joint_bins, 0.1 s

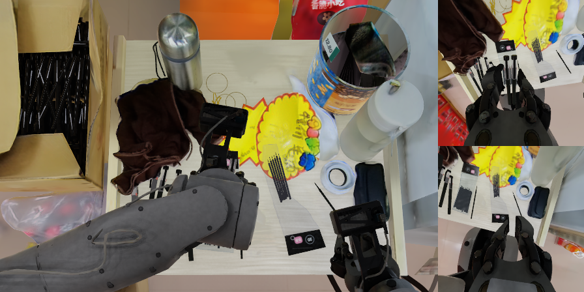R joints -120 -69 72 -130 -84 14 47, 272 -151 114, 62 17 -77, 24 -97 -2, 12. L joints 46 -67 -20 -102 49 57 -71, 365 40 121, 32 -7 -95, -17 -98 2, 27. Camera 226 52 977, 22 0 -98, 0 -100 0

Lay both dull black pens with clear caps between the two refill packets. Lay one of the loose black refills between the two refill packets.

122 132 133 126 131 125 121 24 135 120 125 134 137 128 127 0
